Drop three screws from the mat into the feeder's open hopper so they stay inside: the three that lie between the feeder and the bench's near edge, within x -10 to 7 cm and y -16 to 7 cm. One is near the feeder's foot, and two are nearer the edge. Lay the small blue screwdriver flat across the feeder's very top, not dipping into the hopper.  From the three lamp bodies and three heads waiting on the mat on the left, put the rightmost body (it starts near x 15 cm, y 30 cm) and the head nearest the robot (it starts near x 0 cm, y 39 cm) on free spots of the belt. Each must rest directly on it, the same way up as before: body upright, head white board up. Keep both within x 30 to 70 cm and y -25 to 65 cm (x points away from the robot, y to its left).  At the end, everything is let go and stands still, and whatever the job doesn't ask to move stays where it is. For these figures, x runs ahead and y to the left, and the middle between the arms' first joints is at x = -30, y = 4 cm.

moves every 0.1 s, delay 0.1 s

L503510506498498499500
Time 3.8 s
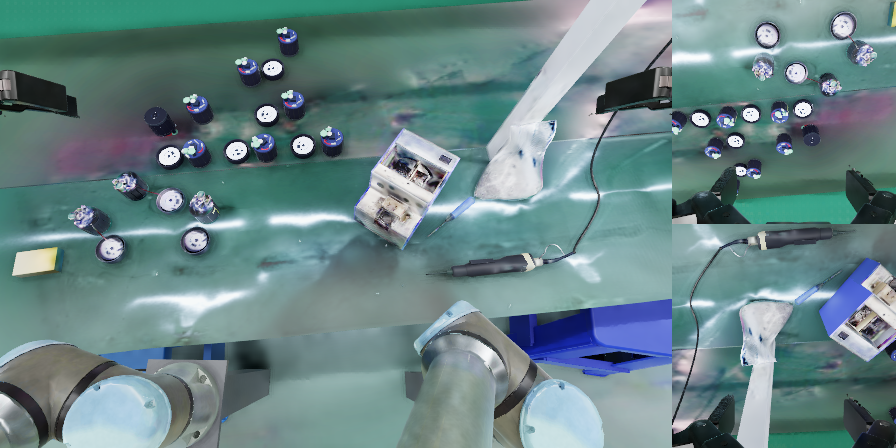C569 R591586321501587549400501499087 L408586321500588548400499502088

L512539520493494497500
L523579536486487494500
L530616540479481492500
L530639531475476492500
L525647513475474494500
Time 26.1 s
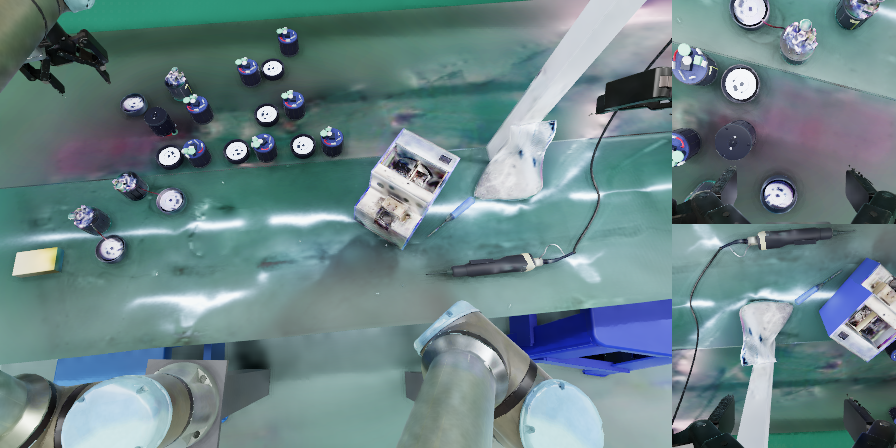C569 R591586321501587549400501499087 L367644383500600500406500467088

hold
hold
R499500500500500500460
R498500499500500500460
R498500499500500500460
R498500498500500500460
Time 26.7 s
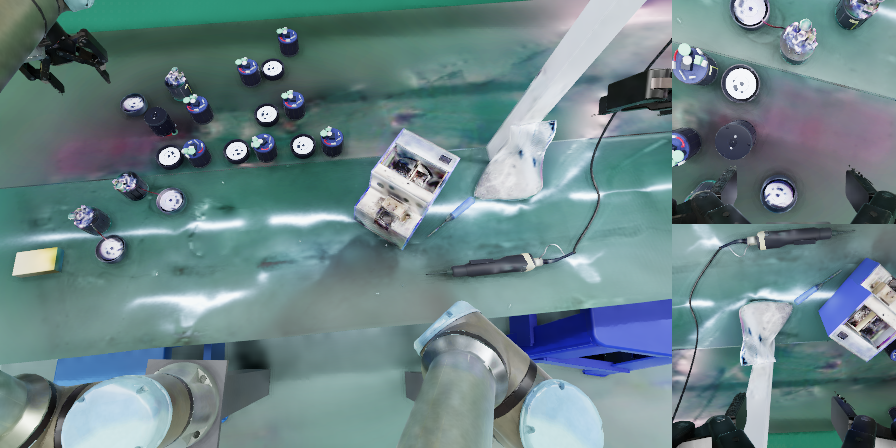C569 R590585321501587549400501499063 L367644383500600500406500467088

R498501499500500500470
R499501499500500500481
hold
hold
hold
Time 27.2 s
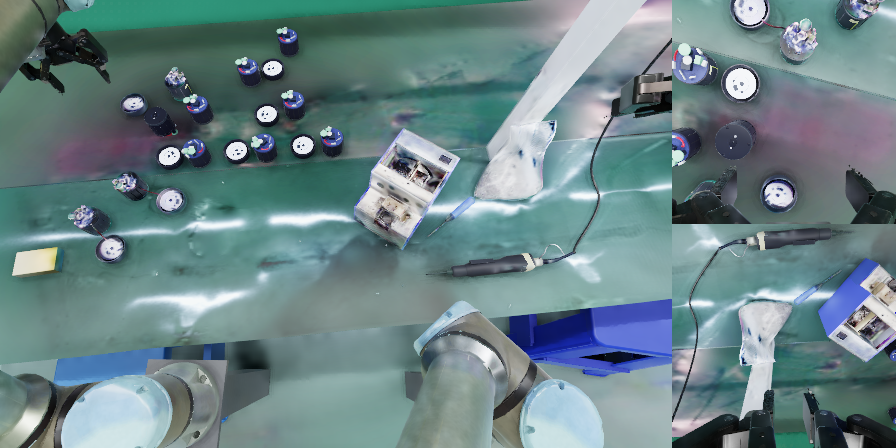C569 R590586320501587549400501499026 L367644383500600500406500467088

R499501500
R497503501499501501500
R495507502499502503500
R493511504498504505500
R490516504498505506500
R486519505497506506500
R484523505496507507500
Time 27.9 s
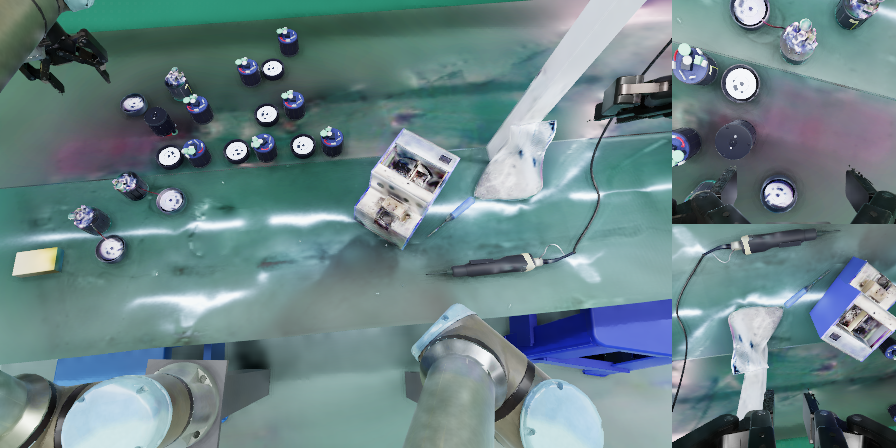C569 R587590321498588547400495505026 L367644383500600500406500467088

R481525506495509508500
R479528506495510509500
R475531505494511509500
R473534503493511509500
R470536502492512509500
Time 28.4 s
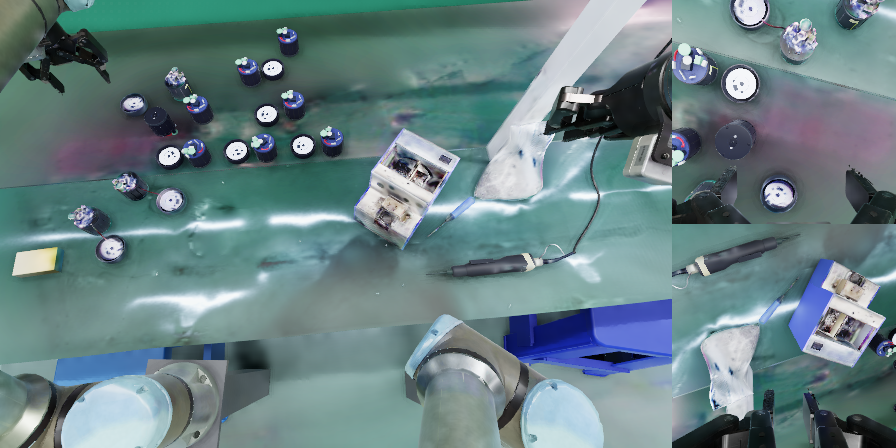C569 R577603324492591540404483520026 L367644383500600500406500467088

R468537500492513509500
R466539498492514508500
R464540495491514507500
R463542492491515507500
R462542489490515506500
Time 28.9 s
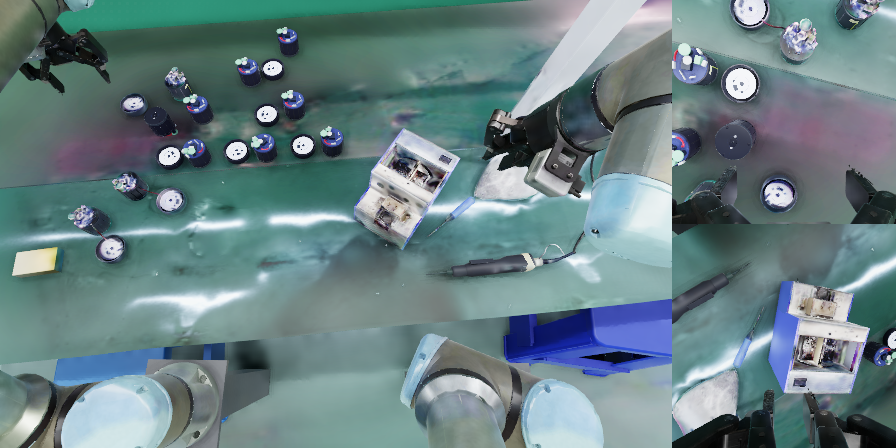C569 R562620323488595530413475543026 L367644383500600500406500467088

R463542486490516505500
R463542484490515504500
R464542481491516503500
R464541478491516502500
R466539475491516501500
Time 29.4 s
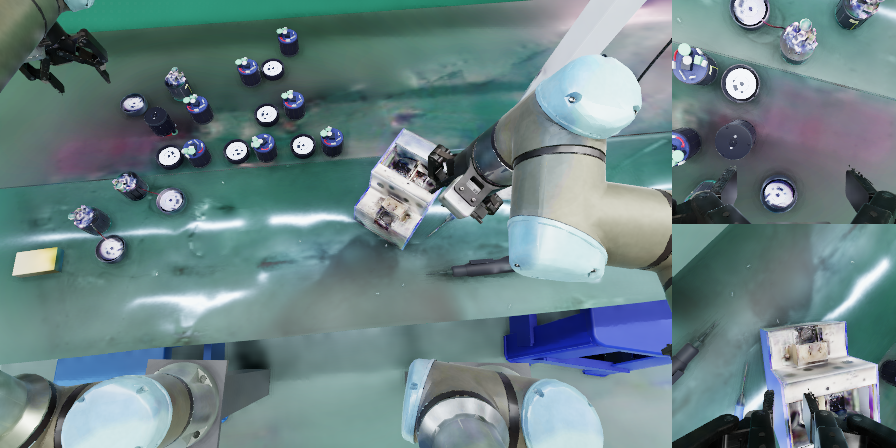C569 R545640315487597518429478567026 L367644383500600500406500467088

R468538473491515500500
R471537471492515499500
R473535470493514498500
R476533470494514498500
R479531470494513498500
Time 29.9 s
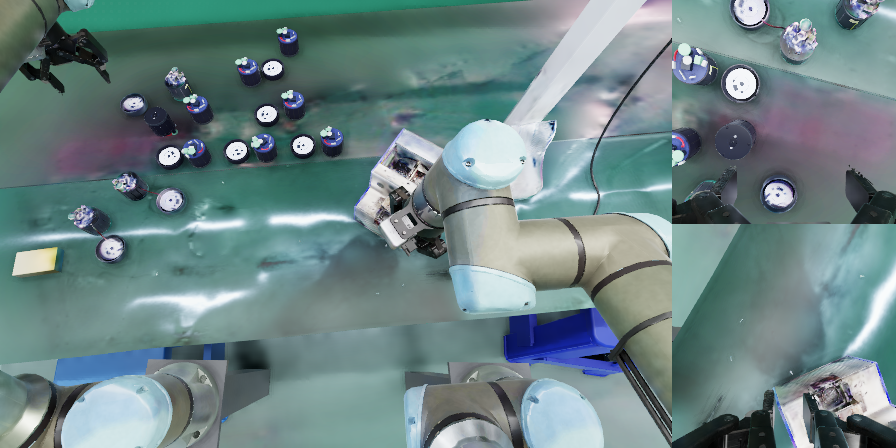C569 R531657302491599508447488584026 L367644383500600500406500467088

R483529470495513497500
R485526471496511497500
R488523473497510497500
R490520476497509497500
R492517479498508497500
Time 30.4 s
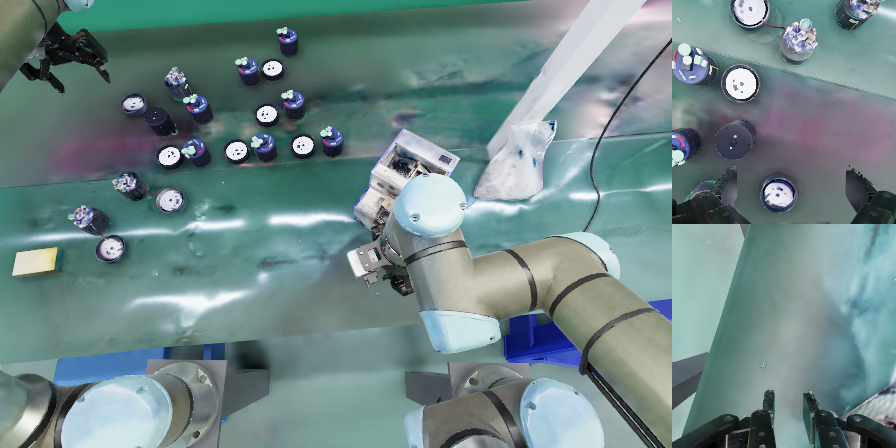C569 R524669289496600502463497593026 L367644383500600500406500467088

R493514482498507497500
R495511485499506498500
R497508489499504499500
R499505493
R500502497
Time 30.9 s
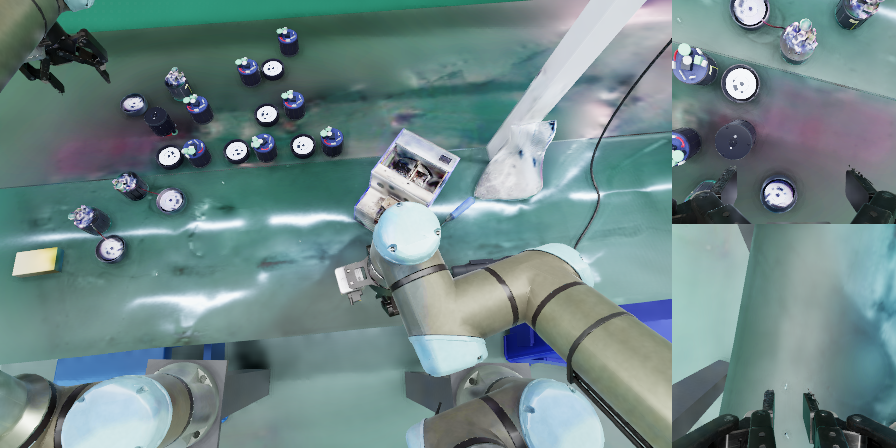C569 R521674282500600500472500596026 L367644383500600500406500467088

R499501500
R499500500
hold
hold
hold
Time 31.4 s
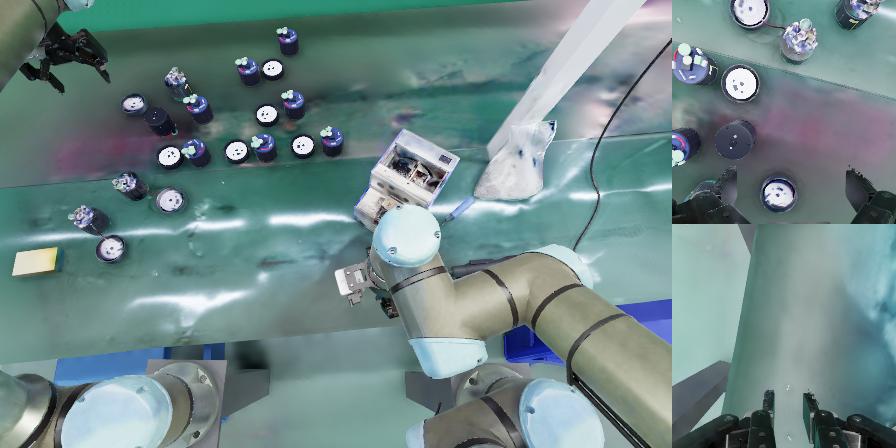C569 R521675281500600500472500596026 L367644383500600500406500467088

hold
R500509502
R502530504
R504547504
R505543501
R503522499
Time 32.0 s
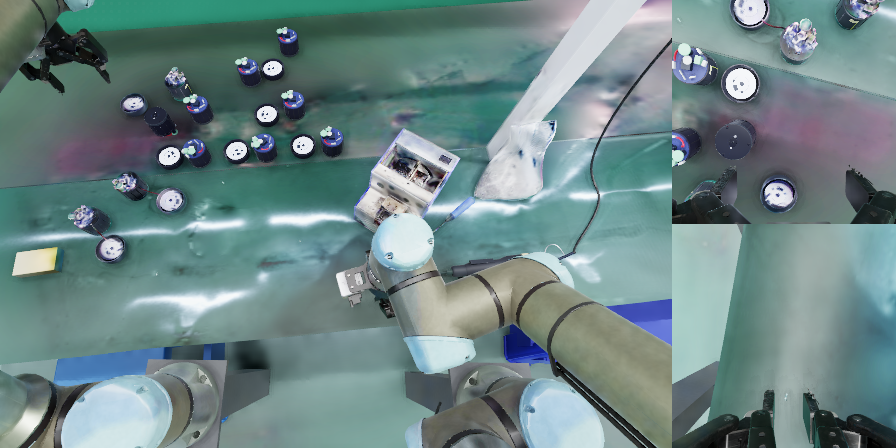C569 R522686282500600500472500596026 L367644383500600500406500467088

R501506499
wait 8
R500501500
hold
hold
hold
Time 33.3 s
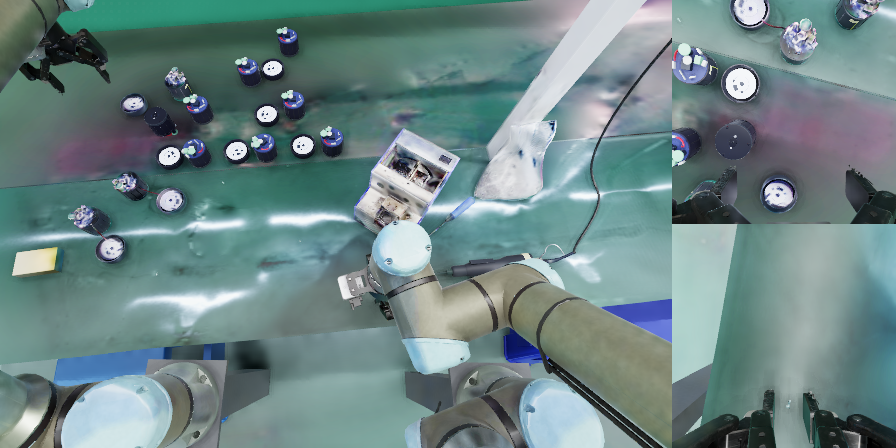C569 R522689282500600500472500596026 L367644383500600500406500467088

hold
hold
R500501500
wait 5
R500501500
hold
hold
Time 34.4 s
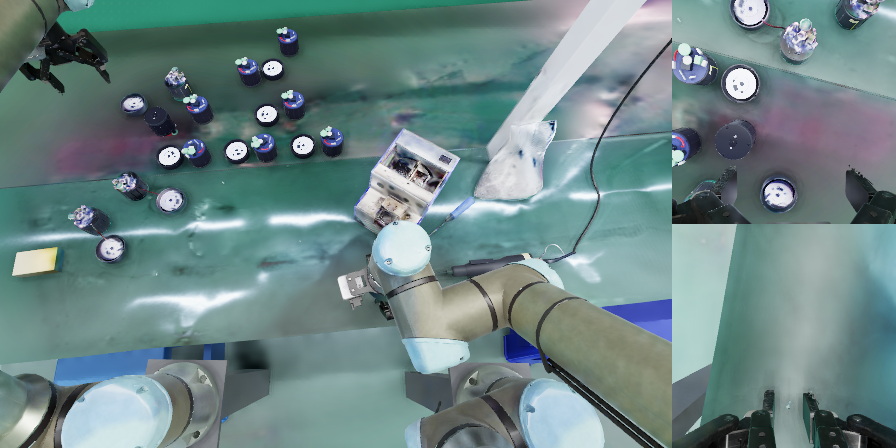C569 R522690282500600500472500596026 L367644383500600500406500467088

hold
R500501500
hold
hold
hold
hold
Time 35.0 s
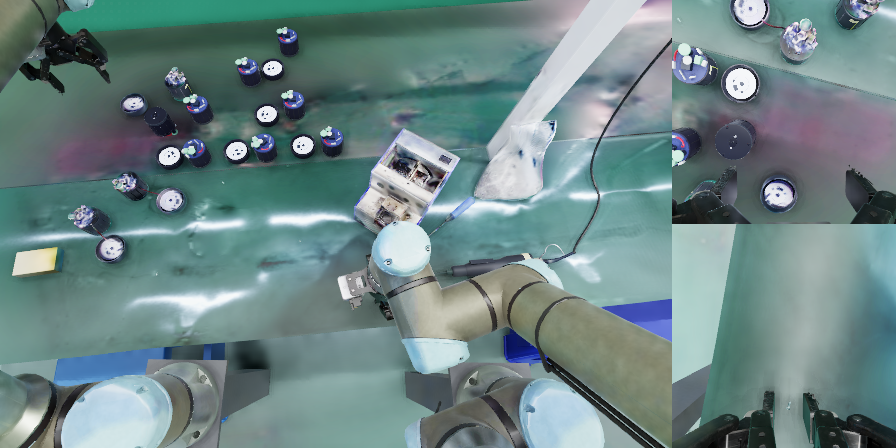C569 R522690282500600500472500596026 L367644383500600500406500467088

hold
R500501500
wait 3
R500501500
hold
R500500500
hold
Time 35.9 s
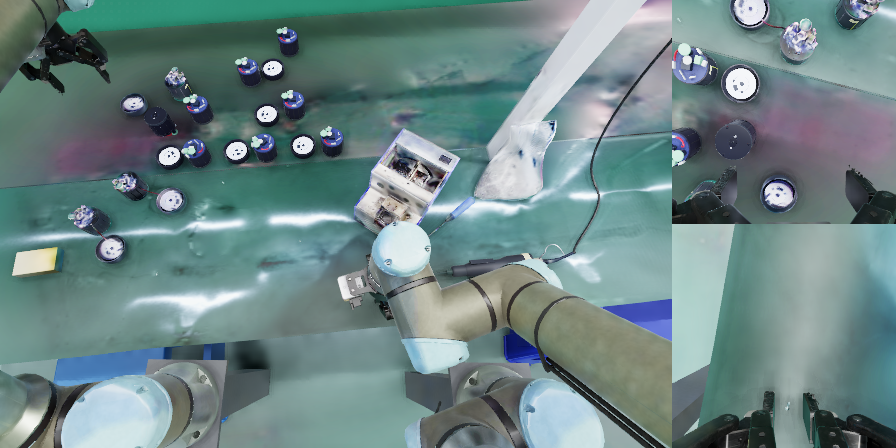C569 R522690282500600500472500596026 L367644383500600500406500467088

hold
R500499501
R499501502
R499500502
hold
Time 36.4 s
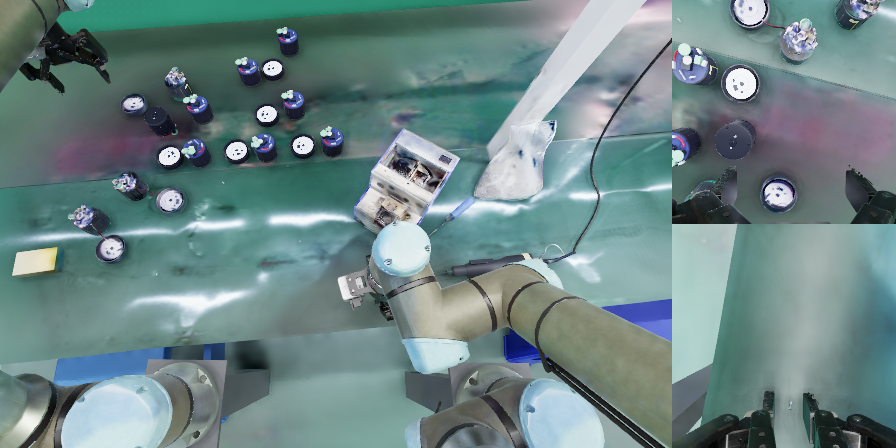C569 R522690282500600500472500596026 L367644383500600500406500467088

R500499501
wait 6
R500500500500501500474
R500500500500501500474
R500500500500500500476
R500500500500500500491
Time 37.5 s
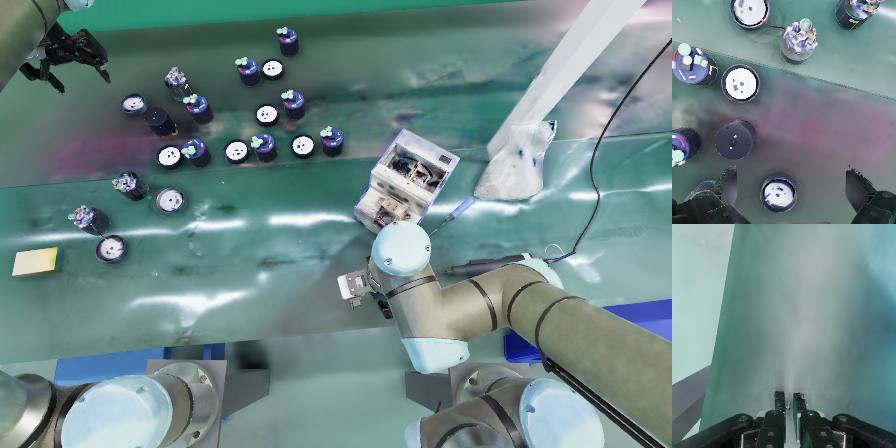C569 R522690282500600500473500596006 L367644383500600500406500467088

hold
hold
hold
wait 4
R500489500
R500478500
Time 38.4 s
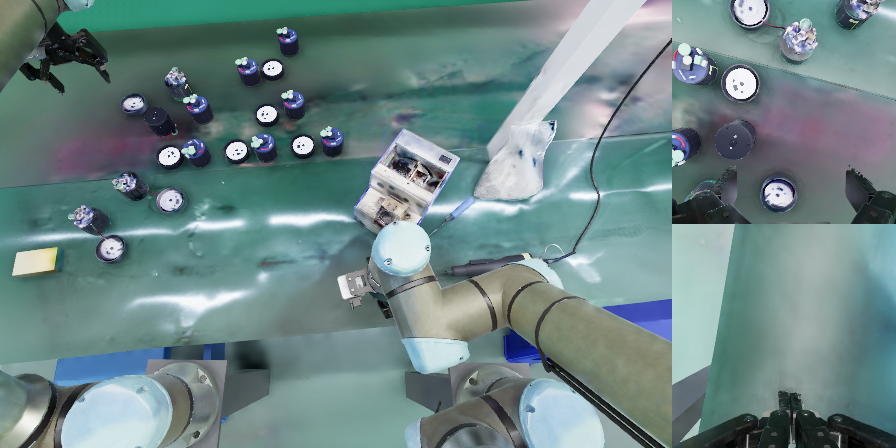C569 R522690282500600500473500596003 L367644383500600500406500467088

R501460509500493500497
R503450516500486500497
R505447530500482500497
R506453536500482500497
R508461546500482500497
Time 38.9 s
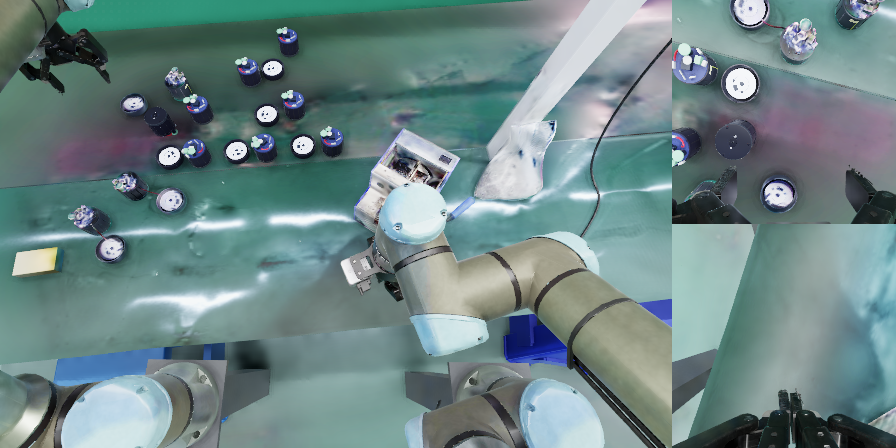C569 R523671289500600500458500591003 L367644383500600500406500467088

R509464548500482500497
R509467551500482500497
R509467550500482499497
R509467551500482500497
R509467551500482500497
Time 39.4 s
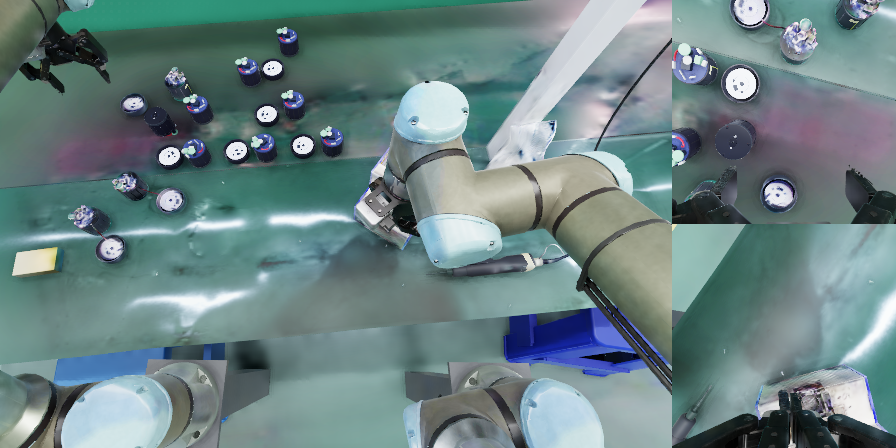C569 R527654312500600500433500575003 L367644383500600500406500467088

R508467551500482500497
R508467551500482500497
R506480532500489500497
R503493513500495500497
R499502498
